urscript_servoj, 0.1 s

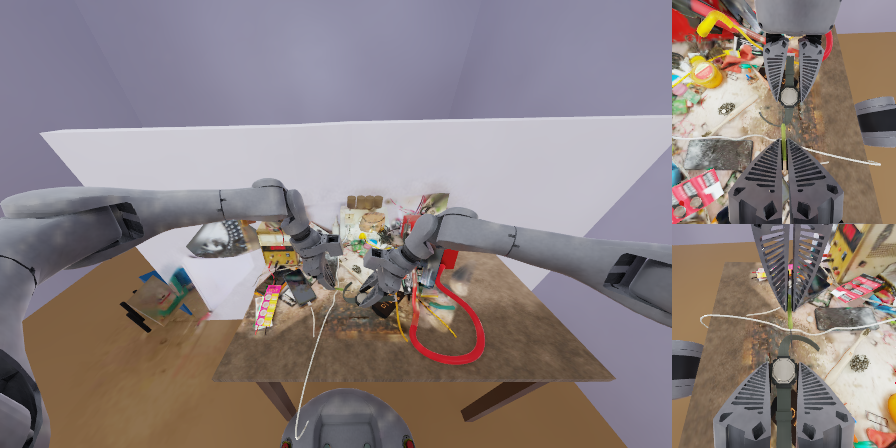R joints 4 -61 -71 -122 31 -51 44, 440 -64 75, 5 46 -89, 99 -11 0, 49. L joints -32 48 94 -114 -35 53 -48, 462 46 113, -1 -31 -95, -100 6 -1, 7. Base. Camera 54 26 663, 82 0 -58, -1 -100 -2
servoj([0.0781, -1.0657, -1.2443, -2.1215, 0.5446, -0.8926, 0.7668]) # right
rq_move(151) # right
servoj([-0.5605, 0.8443, 1.6475, -1.9950, -0.6029, 0.9274, -0.8444]) # left
rq_move(239) # left
set_base([0.000, 0.000, 0.0000])

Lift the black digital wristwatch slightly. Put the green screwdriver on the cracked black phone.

servoj([0.0391, -1.0831, -1.1849, -2.0786, 0.6534, -0.8611, 0.7468]) # right
rq_move(172) # right
servoj([-0.5374, 0.8470, 1.6091, -1.9843, -0.6453, 0.9672, -0.7943]) # left
rq_move(255) # left
set_base([0.000, 0.000, -0.0005])
